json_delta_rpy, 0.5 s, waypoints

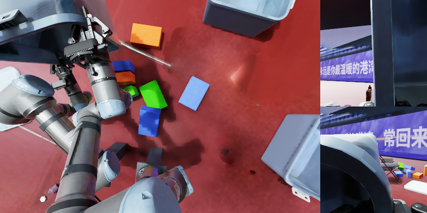R 663 85 756, 92 40 -1, 40 -92 0, 15. L 603 419 444, 88 37 31, 39 -92 1, 17. Camera 428 -198 1190, -4 5 -100, 11 -99 -6

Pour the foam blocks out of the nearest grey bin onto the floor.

{"right": {"position": {"x": 0.3, "y": 33.2, "z": -1.8}, "rotation": {"roll": -1.8, "pitch": 4.7, "yaw": 0.0}, "grip": 0.00}, "left": {"position": {"x": -27.3, "y": 24.2, "z": -6.6}, "rotation": {"roll": -1.6, "pitch": 4.7, "yaw": 0.0}, "grip": 0.00}}
